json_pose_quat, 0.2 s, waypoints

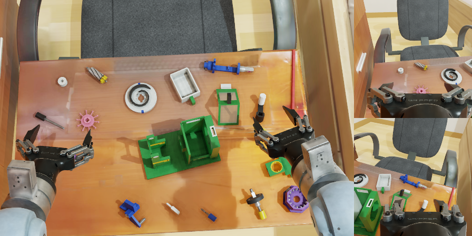R 411 -206 139, 76 20 -62, 30 -95 7, 64. L 408 210 131, 79 -13 -60, -15 -99 2, 104. Camera 102 -2 1099, 31 -2 -95, -5 -100 0
{"right": {"position": [0.411, -0.206, 0.139], "rotation": [0.037, -0.888, -0.151, -0.432], "gripper": 0.064}, "left": {"position": [0.408, 0.210, 0.131], "rotation": [0.043, 0.892, -0.063, 0.445], "gripper": 0.104}}

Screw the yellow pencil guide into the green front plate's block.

{"right": {"position": [0.411, -0.206, 0.134], "rotation": [0.032, -0.881, -0.235, -0.410], "gripper": 0.042}}
